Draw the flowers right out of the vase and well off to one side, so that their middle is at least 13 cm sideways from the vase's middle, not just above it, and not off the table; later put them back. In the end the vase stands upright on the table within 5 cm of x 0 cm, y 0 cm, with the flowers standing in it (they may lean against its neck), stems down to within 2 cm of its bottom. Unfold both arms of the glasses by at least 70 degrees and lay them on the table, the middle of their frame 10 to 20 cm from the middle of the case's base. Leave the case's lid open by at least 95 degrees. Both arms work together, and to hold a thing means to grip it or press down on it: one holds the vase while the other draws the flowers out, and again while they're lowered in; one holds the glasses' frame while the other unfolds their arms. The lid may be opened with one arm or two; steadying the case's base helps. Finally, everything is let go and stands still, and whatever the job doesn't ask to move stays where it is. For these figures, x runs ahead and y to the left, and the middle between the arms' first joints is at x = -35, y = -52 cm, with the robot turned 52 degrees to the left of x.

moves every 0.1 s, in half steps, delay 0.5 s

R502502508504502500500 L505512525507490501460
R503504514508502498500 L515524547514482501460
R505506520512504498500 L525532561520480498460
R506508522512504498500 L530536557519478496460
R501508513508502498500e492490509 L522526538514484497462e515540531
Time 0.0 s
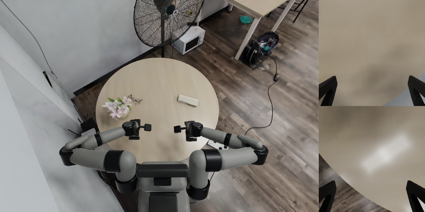C561 R545775347499600498500502600089e600687295 L455773349501600502500502400089e400688295

R503506521512504498500e491490512 L522526536514484492478e512544521
R507504528517506497500 L520524551522478490500
R507504537520506495500 L519528554524474486500
R510510534519506496500 L521538534520478482500
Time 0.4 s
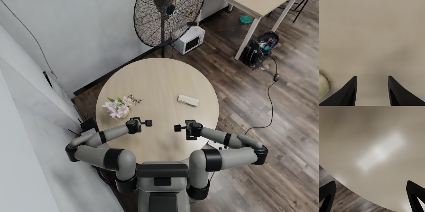C561 R546776350501600505501495600089e600687295 L456776360498599514514514402030e402695301

R508514535519506496500 L516534528519478480500
R513512539522508494500 L515526526521478477500e502564476
R509512536523506496500e493514516 L517522518521482472500e497554467
R507514533521506497500e493512516 L510518517519482473500
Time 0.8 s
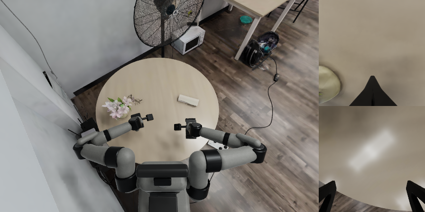C561 R547776355503599516504483599089e599687296 L458780372499596529530528409000e404707305

R508512530519506496500 L499516514520482475500
R504510532519506496500 L508514507520486470500
R510516531519508496500 L503512501520486470500
R509514532520508495500 L500510500520486470500
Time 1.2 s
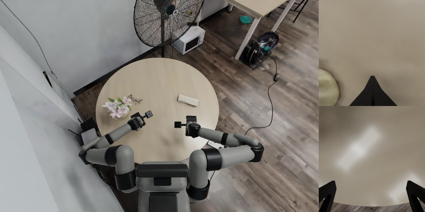C561 R549777363506594532507467594089e599692298 L460785379506589545549536421000e404722301

R509514532520508495500 L501510497520486470500
R507514533520506495500 L498508497520486470500
R510514534520506495500 L497504495521486472500
R509514532520506495500 L494504494522484474500
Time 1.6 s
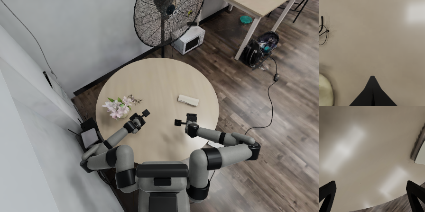C561 R550778371510588547510453587089e598695301 L460786384516578560566537434000e403731292

R509512532520506495500 L493502492522482474500
R509514532520508495500 L491500492521480477500
R510514534521508497500 L490496490524478477500e542560435
R507516533521506497500 L489494488524478477500e556570427
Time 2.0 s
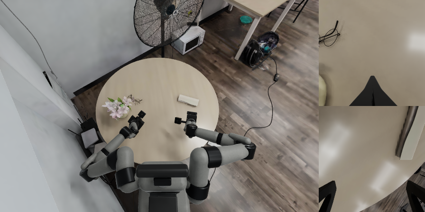C561 R552779378515579559512439578089e597703303 L458787386524563574579532448000e403737282

R508516530520506495500 L492496482521476477500
R504516532520506495500 L490490483523476480500
R504514535521506497500e483566491 L484484484525472484500e572552441
R505514534520506498500e482570485 L479484482525472484500e585556439
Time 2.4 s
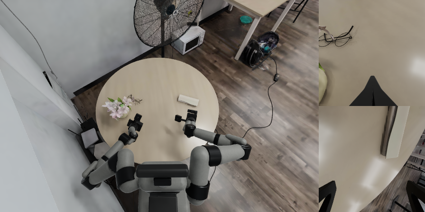C561 R554780386521567571514426566089e595711304 L456786385522545587590526464000e405744272

R506526527513506499500 L477488476522470483500
R506530527511504499500 L476484477523470487500
R507518533511502499500 L477482479522470490500e603538455
R508510530506502499500e483538494 L478488478517472490500e603532463
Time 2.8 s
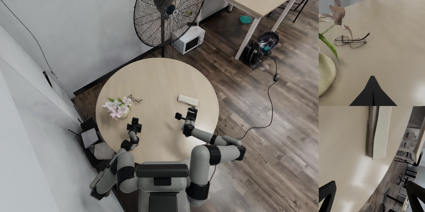C561 R556780394526553580513415552089e593720305 L452783383511526596597517484000e416754261

R507510524504502500500e484540488 L483492482511478491500
R498518505 L491492492507490496500
R497520502 L492492493507492496500e555510487
R502514508 L492492491508490498500e567510485
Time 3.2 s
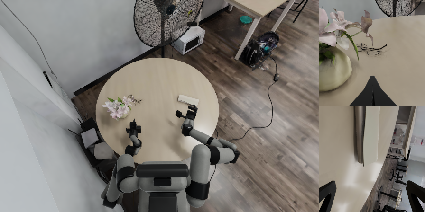C561 R558783401530544585513410541089e589731303 L448779379493509599599509506000e430763251

R503512510e491522492 L491494489505488497500
R503508510e490524490 L493494492503492498500
R500514504 L494492494506492499500e556504494
R494518501 L493492492506492499500e570504493
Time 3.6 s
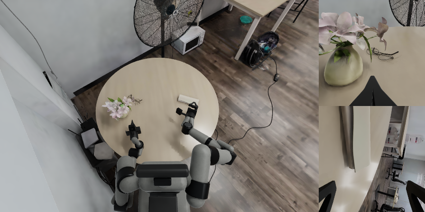C561 R559783405531539587513408537089e587736303 L445778376481502598598504519000e444767246

R500514504 L493496492504492495500
R502512503 L494496494503494498500
R501506502 L498494497e534500499
R501504502e494512494 Le531500498
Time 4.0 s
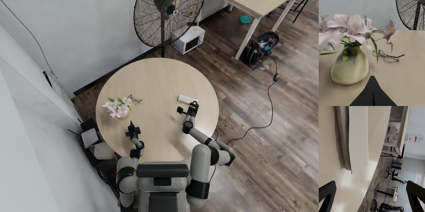C561 R561783408531539587513408537089e586738302 L443777375475499597597502525000e452768245

R501504502e494512494
R498508497 L500496500
R493510495 L503496501
R494506497 L500496500
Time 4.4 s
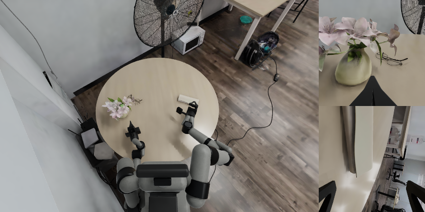C561 R560785408530540586513408538089e585739302 L442776374471497596596500529000e461769244

R496506497
R497504499
hold
hold
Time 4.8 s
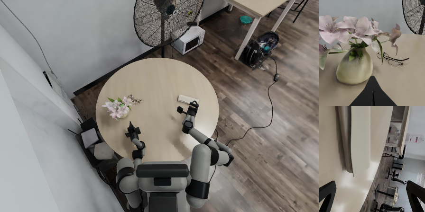C561 R561784409531539586513408537089e585740302 L442777374470497595595500530000e464769244

hold
hold
R509508520 L480498514
R515516540 L460496527
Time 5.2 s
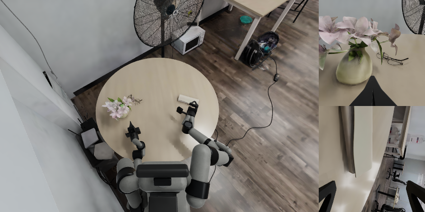C561 R560785409531540586513408538089e584740302 L442777374470497595595500530000e464769244

R522516552502504499500 L450492537e515512540
R522506559 L456490543e520512548
R513498552 L458496540
R514496541 L460496539
R511490528 L459496521500506500500
R511482524 L455496505500510500500
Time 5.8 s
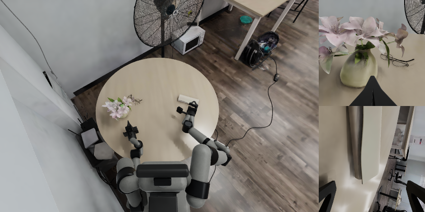C561 R562790412530542585514409540089e582742303 L437776376470497595595501530000e464769246

R509470520 L458498499500520500500e471500498
R509458520 L465500504500530500500
R511452528 L469500506500536500500
R511450535 L475496509500538500500
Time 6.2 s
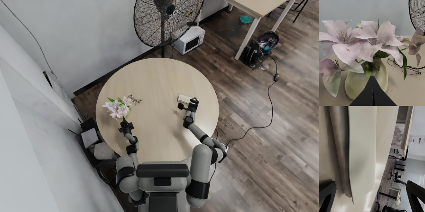C561 R564791421531541586514409539089e577742308 L428776383471496596596500529000e465771254

R505452545 L476492514501540502500
R503458551 L477494515501540502500
R492464559 L473492517501538502500
R491468562 L476490518503540501500
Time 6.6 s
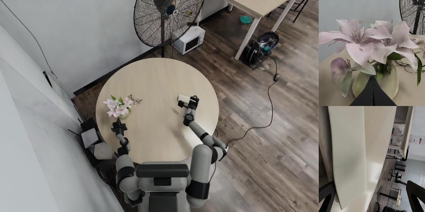C561 R564787424530542586515409539089e577741310 L419776383487497599599500513000e458771254

R495480560 L473490522503538501500
R496486558 L471490526501534502500
R500494548 L470488503501522502500
R502496540 L464486477503512501500
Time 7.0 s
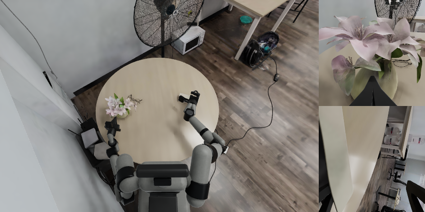C561 R565781432531542585514409539089e574737315 L414777384515497599599499485000e446770257

R505500534 L487496452500500500500
R507502533 L510508440496488500500
R498490513 L541510451496480497500
R488476491 L558510469496476497500
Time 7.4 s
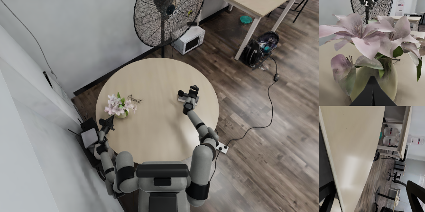C561 R565780443531542585514409539089e565734323 L409777387540497592592499460000e435767263

R488474479 L565502477497474499500
R512496480 L545504486496484497500
R511504471 L540506489496484497500
R498496464 L551504492496476500500
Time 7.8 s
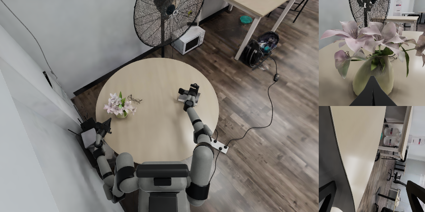C561 R566782449531542585514409539089e558732328 L408775378538497593593501462000e436766257

R488488463 L577498491498476497500
R500494475 L541508491496482497500
R504496470 L537506493497482499500
R499494462 L549500498496476500500
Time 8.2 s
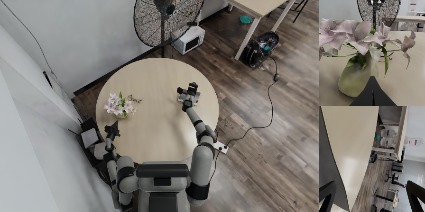C561 R563777446531540587514408537089e563733325 L419775374524499597597501476000e448768247

R490494462 L567496501498480497500
R496498472 L537502497497482499500e501496490
R506502485 L530502499497486499500e488498495
R506504494 L531500501498490501500
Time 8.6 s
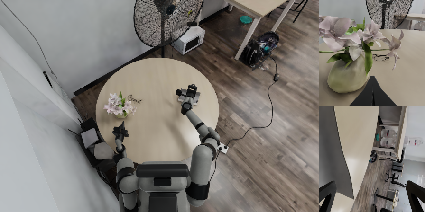C561 R561775441531539587514408537089e569734321 L431776373510501599599501490000e456768241

R503504496 L530500504500490500500
R503502496 L518500504498490501500
R503502496 L515500503499494498500e489500504
R503502496 L511500503499494498500e488500502
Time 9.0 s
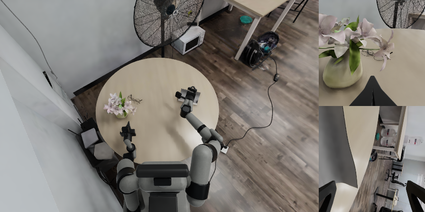C561 R559773435531539587514408537089e573734318 L441776373496502600600500504000e460767240

L514498504
L512496505500496500500
L508500502
L511500503500496500500
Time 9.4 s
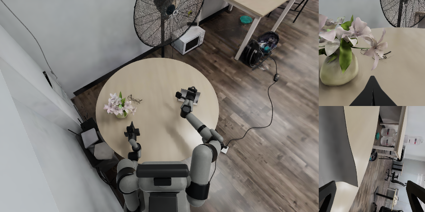C561 R559773434531539587514408537089e573734318 L446776373490503599600501510000e460767240

L506500503
L505498504
Le509502504
Le509502504
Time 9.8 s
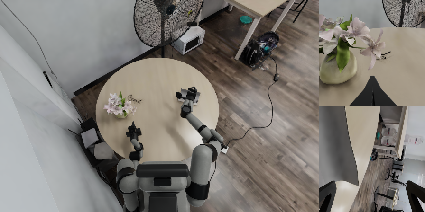C561 R559774434531540586514408537089e573734318 L448776373488503599599501512000e460767240

hold
L504500503
hold
hold
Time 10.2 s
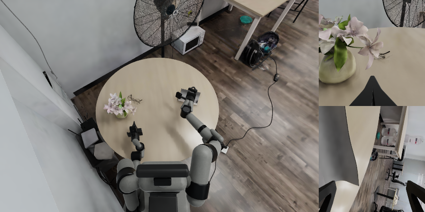C561 R559774434531540586514408537089e574734318 L449776373486503599599501514000e460767240

hold
hold
L523508517493504499527
L546518534488508500527
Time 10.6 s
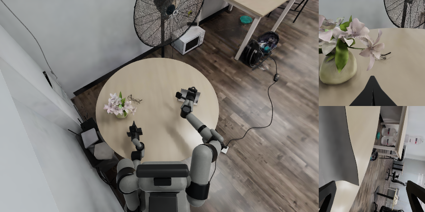C561 R559774434531540586514408537089e574734318 L449776373486503599599501514000e461768241

L550514548489510501520
L539514554492508502500
L540510555492506502500
L523504533e523506533
L517500539498500501540e523506537
L525510552496502500540
L532512565497504502533
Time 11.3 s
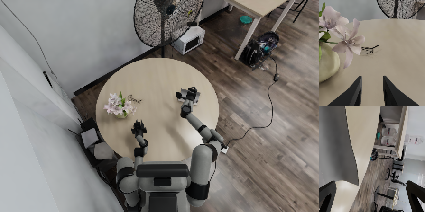C561 R559774434531540586514408537089e574734318 L459780380493512599600501507026e461769247

L517494546501500502514
L510496547501498502505
L512506558
Re500500500 L508500543e494498547
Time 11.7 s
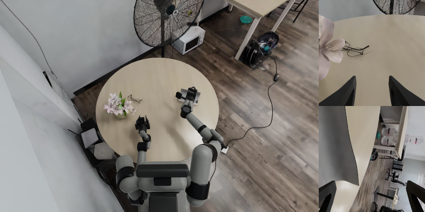C561 R559774434531540586514408537089e574734318 L465783389495517599600503504050e463771256

L503488546
L503496533
L503500546500494500500
Re500500500 L498494533500494500500e500494537
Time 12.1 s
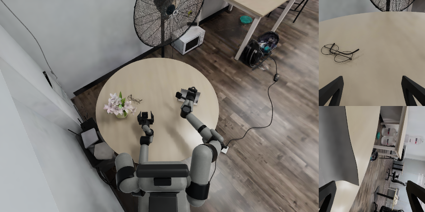C561 R559774434531540586514408537089e574734318 L470786399497519598600503503073e464772266

L500494548500492500500
L496500562498490501500
L500500548499494498500
L479490548496484497500e542480550
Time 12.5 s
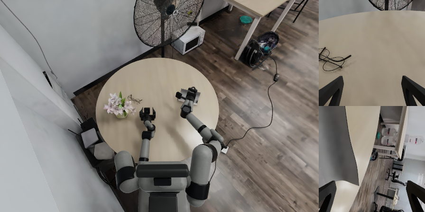C561 R559774434531540586514408537089e574734318 L472787408497519598600504503073e465771276

L467500560491474496500e562468569
L479500553490478494500
L476486539491478492500
L457498526484472493500
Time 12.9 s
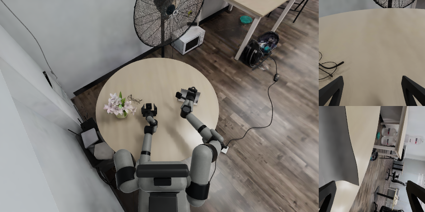C561 R559774434531540586514408537089e574734318 L474788417493521597600504506073e468769287

L465502515488478495500e547468535
L477496513493484495500e549468530
L478502510490482490500
L474508508489482492500
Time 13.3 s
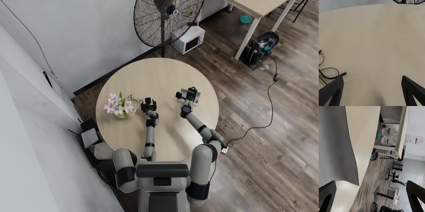C561 R559774434531540586514408537089e574734318 L470789427481528594598502519073e476763298

L476500507492486498500
L482496508495488498500
L481498506495488498500
L483500503495490498500
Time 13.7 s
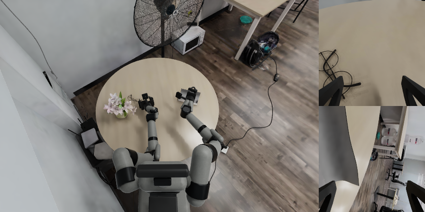C561 R559774434531540586514408537089e574734318 L463789431469537588594500534073e483757305

L486498503496492497500e513480515
L483500503496490497500e513478518
L489502504495492496500
L493496504
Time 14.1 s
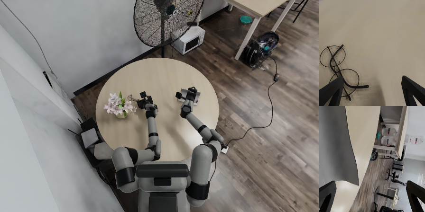C561 R559774434531540586514408537089e574734318 L459790432462543582591500542073e485753310

L492494502
L494502497
L494502497
L494502497
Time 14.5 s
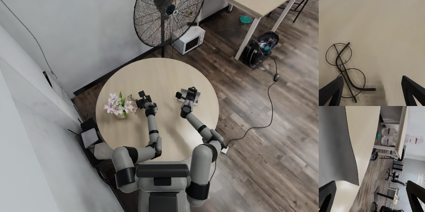C561 R559774434531540586514408537089e574734318 L457791432459547578588500547073e486750314

L494502497
L496502497
hold
hold
hold
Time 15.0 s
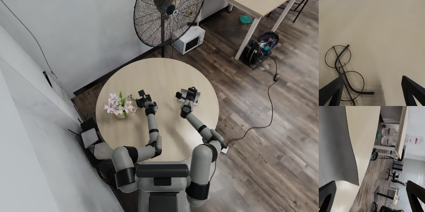C561 R559774434531540586514408537089e574734318 L457790433458547578588500547073e486749315

L497512506
L497524515
L496528521
L494524526
L491514521
L494508515
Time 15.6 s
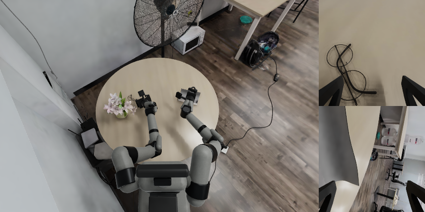C561 R559774434531540586514408537089e574734318 L456791433458547577588500548073e486748316

L499510507
L499510503
L497500502
L493494499e513486502
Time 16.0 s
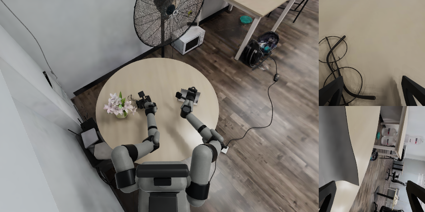C561 R559774434531540586514408537089e574734318 L455799436458549577587499549073e482742322

L490488494e536488494
L492480493
L498490492
L500504491
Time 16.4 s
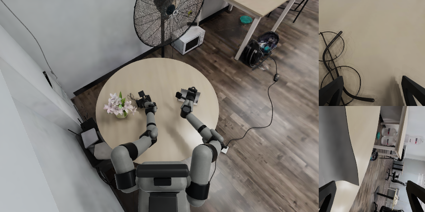C561 R559774434531540586514408537089e574734318 L455799438458547578588499548073e480736327

L494510490
L489510488
L493506492
L497508495
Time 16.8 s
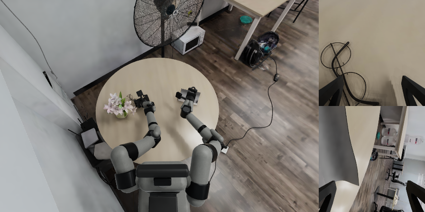C561 R559774434531540586514408537089e574734318 L451795437456546577587500549073e485734326

L494512494
L498508497
L499504498
L502504499
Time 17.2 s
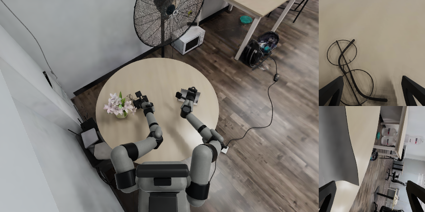C561 R559774434531540586514408537089e574734318 L449796435456547577587501549073e488734325

L504502503
L504500503
hold
hold
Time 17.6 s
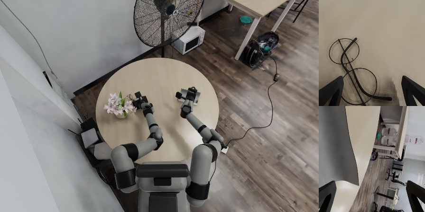C561 R559774434531540586514408537089e574734318 L448797434456547577587501549073e488736323

hold
hold
hold
hold
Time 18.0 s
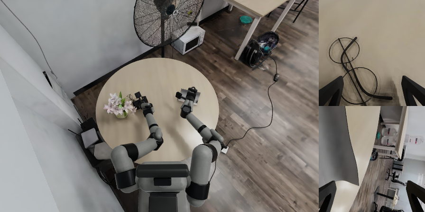C561 R559774434531540586514408537089e574734318 L449797434457547577587500549073e488736323

hold
L491506505
L483512510
L480514505
L481502504
L494504501
L498504501
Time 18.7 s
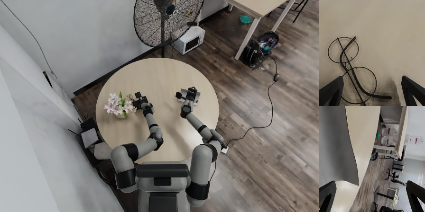C561 R559774434531540586514408537089e574734318 L449798434458548577587500548073e488737323

L497502499501498502495
L497500499500498500495
L497498499500498500492
L497498499500498500492
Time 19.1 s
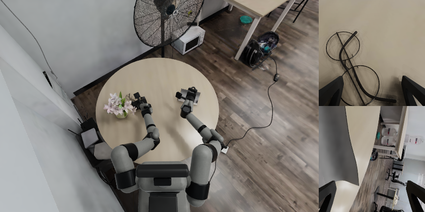C561 R559774434531540586514408537089e574734318 L446800435458548577588500548073e483738324

L497500499500498500492
L497500499500498500492
L499502498500500500492
L499502498500500500492
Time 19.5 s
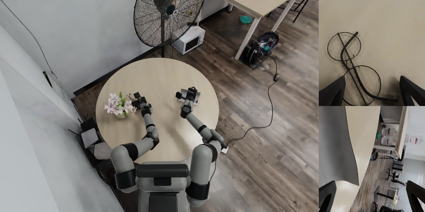C561 R559774434531540586514408537089e574734318 L446800435458547577588500548067e482738325

L501498502500500500492
L500500500500500500492
L500498500500500500492
L500500500500500500492
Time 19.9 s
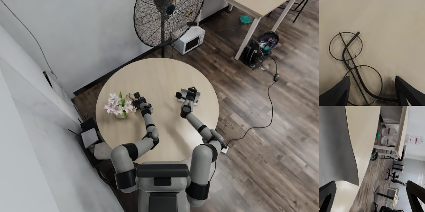C561 R559774434531540586514408537089e574734318 L446800435457547577587500549054e482738325

L503502501500500500492
L500498500500500500492
L499502498500500500492
L503502501500500500492
